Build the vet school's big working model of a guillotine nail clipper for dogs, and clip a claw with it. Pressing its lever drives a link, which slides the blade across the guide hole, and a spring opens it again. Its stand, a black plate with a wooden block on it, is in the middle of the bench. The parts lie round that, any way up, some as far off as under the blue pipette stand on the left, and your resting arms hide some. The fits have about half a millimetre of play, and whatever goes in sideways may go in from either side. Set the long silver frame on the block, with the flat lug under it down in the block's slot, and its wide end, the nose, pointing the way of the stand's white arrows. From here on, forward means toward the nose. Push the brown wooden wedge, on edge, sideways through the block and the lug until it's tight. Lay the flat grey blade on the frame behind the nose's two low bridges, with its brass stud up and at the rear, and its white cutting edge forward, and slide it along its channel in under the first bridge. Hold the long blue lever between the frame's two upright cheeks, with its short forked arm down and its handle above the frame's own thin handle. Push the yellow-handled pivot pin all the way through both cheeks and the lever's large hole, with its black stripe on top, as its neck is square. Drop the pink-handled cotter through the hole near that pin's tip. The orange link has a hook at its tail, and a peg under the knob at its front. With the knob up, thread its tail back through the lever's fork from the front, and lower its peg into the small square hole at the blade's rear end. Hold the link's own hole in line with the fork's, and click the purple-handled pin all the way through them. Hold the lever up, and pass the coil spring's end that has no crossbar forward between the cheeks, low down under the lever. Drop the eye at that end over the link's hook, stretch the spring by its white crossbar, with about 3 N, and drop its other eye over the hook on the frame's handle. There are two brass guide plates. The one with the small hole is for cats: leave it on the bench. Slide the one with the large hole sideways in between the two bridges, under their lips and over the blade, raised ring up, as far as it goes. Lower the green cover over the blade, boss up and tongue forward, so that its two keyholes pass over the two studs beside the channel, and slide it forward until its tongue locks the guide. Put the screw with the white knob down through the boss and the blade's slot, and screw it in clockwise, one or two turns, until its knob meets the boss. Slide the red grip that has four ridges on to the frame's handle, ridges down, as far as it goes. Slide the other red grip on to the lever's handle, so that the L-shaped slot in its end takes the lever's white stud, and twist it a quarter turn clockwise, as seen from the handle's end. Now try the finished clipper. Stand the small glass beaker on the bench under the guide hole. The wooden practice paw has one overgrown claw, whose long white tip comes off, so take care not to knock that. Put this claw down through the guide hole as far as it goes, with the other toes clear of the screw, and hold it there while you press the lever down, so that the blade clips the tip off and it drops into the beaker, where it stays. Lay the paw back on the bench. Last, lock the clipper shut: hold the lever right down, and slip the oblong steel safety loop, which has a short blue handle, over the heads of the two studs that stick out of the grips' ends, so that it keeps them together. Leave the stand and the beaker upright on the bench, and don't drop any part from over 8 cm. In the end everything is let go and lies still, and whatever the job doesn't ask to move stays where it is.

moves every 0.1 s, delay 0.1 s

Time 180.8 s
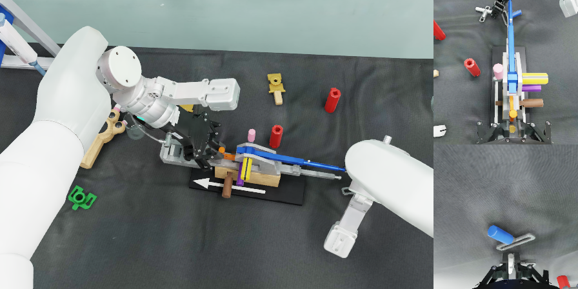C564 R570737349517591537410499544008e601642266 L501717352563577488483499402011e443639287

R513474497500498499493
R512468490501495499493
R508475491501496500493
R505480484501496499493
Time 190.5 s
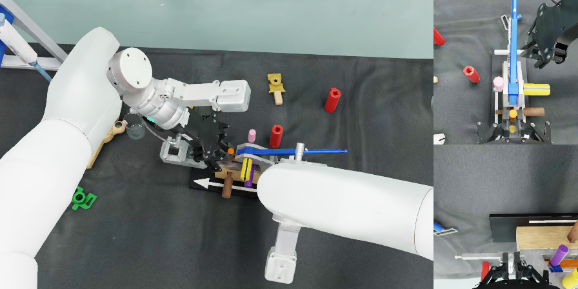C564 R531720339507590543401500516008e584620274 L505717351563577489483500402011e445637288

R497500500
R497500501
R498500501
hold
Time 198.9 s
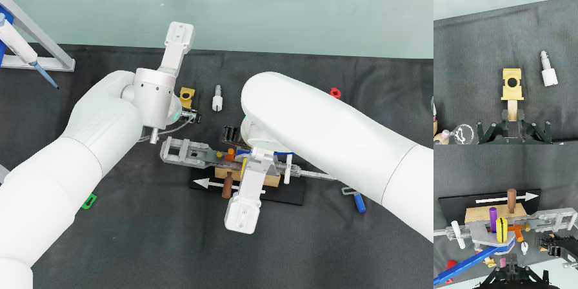C564 R511705348489595530403484515000e575623277 L481730378509590542597501477014e441642286

L499470489503499498490
L498470483
L497467481502500499490
L500477490
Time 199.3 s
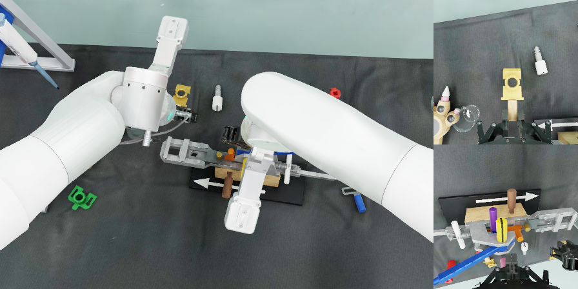C564 R511705348489595530403484515000e575623277 L479719372509589544598501478014e429636284

L499484484502500499490e479501490
L497485474e471503486
L497485467501499498490
L498491466
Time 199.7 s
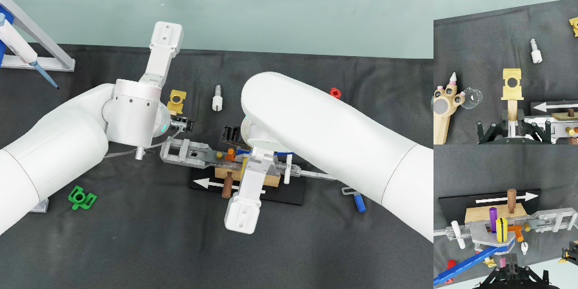C564 R511705348489595530403484515000e575623277 L478712363509588546598501479014e419635279

L498496465502500499490
Re502505500 L499499464
Re502505500 L499500477
L499503478501499499490e487509489
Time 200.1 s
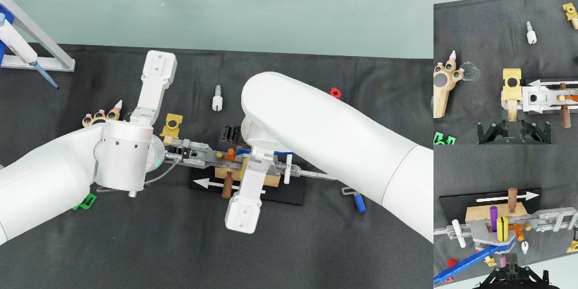C564 R511705348489595530403484516000e575624277 L477711349510588547598500479014e409635273

L497504471e484512485
L499507463501499499490
L499502479
R501504500 L499505481
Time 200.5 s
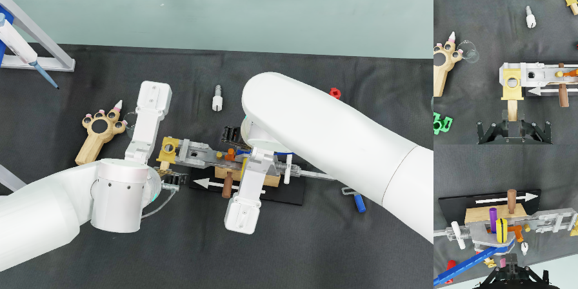C564 R511705348489595530403484516000e575624277 L476713339510587549598500481014e404638268

R501508500 L497507480502499500490
R501508499 L498509477
R501507500 L499507481
R500505500 L499504488501500500490
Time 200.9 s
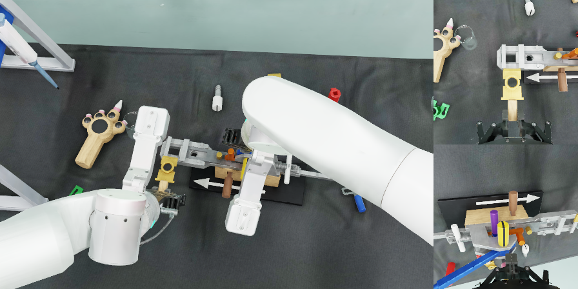C564 R511707348489595530403484515000e575625277 L476716331510586551598500482014e401639265

R501506500 L499506496
R500506500 L499508500
R500506499 L500508502
R500504499 L501506502
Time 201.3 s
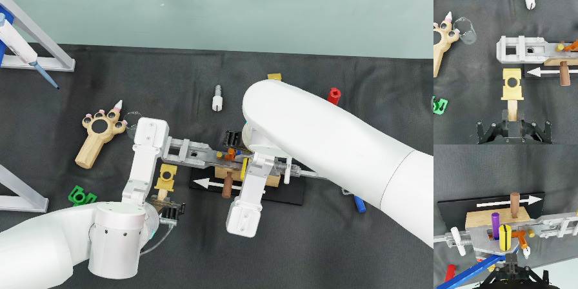C564 R511709348489595530403484516000e575626277 L475718329509585551598500482014e400640265

R499502499e503506500 L501505504
R499502499e503507500 L501504505
R499502498 L501504506
R500502499 L501503504
